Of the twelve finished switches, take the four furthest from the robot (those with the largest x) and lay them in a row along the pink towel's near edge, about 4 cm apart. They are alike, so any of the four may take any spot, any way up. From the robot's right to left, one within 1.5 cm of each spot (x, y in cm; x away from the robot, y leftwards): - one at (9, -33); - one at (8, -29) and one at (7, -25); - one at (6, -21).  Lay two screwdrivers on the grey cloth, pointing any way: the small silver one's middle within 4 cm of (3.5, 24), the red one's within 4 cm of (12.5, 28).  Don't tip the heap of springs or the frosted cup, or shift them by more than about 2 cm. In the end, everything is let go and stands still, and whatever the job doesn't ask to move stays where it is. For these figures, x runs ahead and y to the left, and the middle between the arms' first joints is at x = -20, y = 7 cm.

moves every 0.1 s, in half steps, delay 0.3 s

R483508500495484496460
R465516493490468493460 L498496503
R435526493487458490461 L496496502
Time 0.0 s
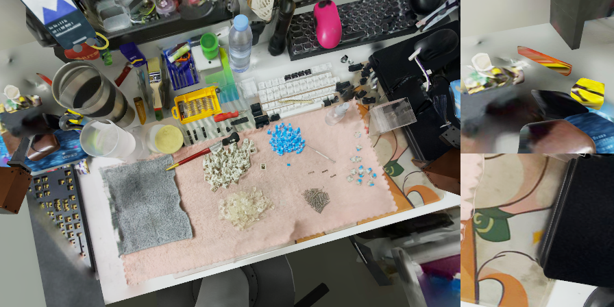C581 R601648273500597526578484560084e631628195 L370643280501536593600503498084e369628128

R413536492486452489480 L498498503
R408538493486450492500 L498496503
R409538491483448492500
R428536493484448495500
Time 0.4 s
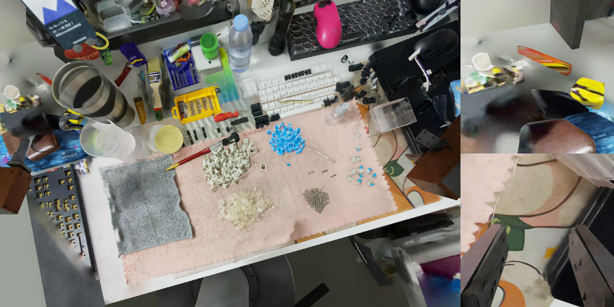C581 R590653273501598519559484579026e629628201 L370643280501536593600503498084e369628128

R444534495485450496500
R464528495487456498500
R478522496488462499500
R489512494493480500500
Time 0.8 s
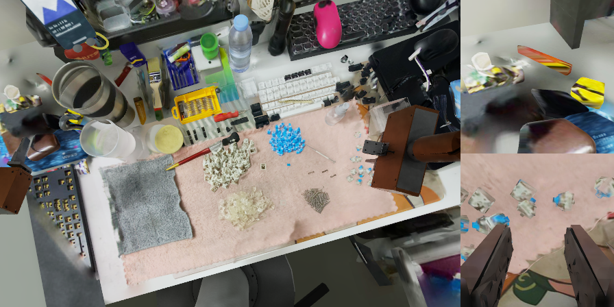C581 R573661271500600508523492597024e623628210 L370643280501536593600503498084e369628128

R497500498
R500498497
R501500496
R501500496
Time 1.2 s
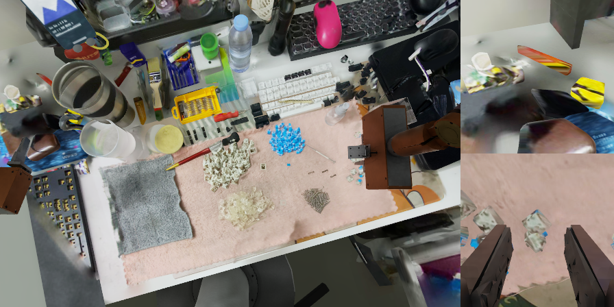C581 R569665271501600501501499600024e621626214 L370643280501536593600503498084e369628128

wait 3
R501518496
R500536493
R500540493
R501538496
R500528497
R498520499
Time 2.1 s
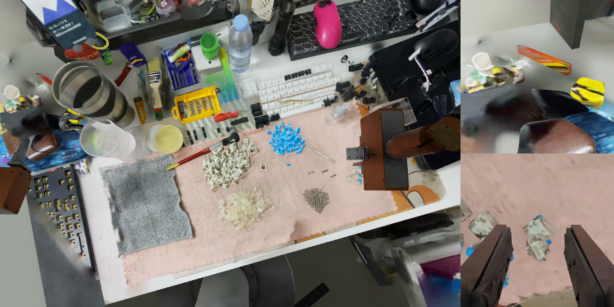C581 R569669270500600502501498600024e622627212 L370643280501536593600503498084e369628128

R500510500500500500482
R501502498500500500482
hold
hold
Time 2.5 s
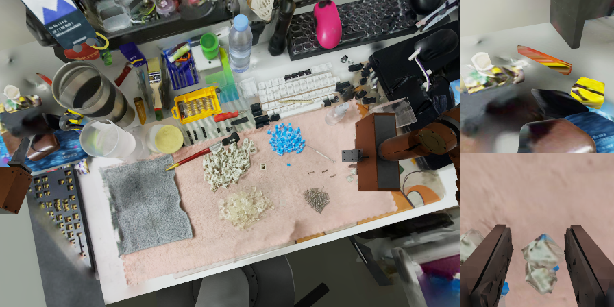C581 R569675270500600502501498600024e622628210 L370643280501536593600503498084e369628128

hold
R500484500
R500468500
R500458500
R499452502
R499472502
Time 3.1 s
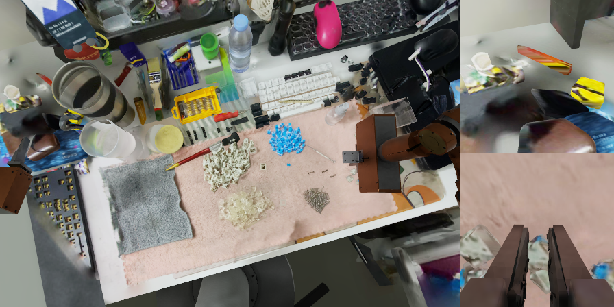C581 R569674269501600501501499600008e622628210 L370643280501536593600503498084e369628128

R499492502
hold
hold
hold
